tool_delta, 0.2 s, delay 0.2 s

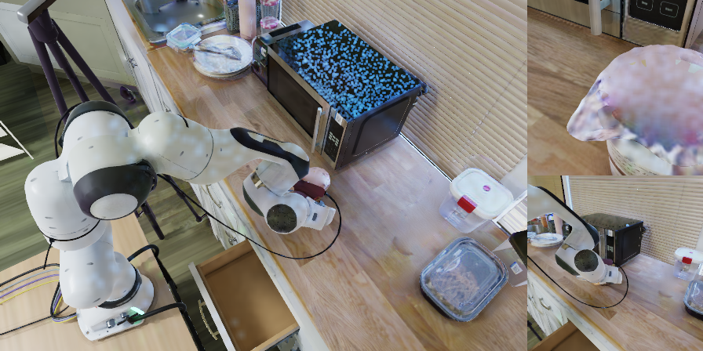R 136 953 579, 29 74 61, 91 0 -42, 84. Camera 983, 0 82 57, 100 0 0

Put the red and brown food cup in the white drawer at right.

R513501514500500500501
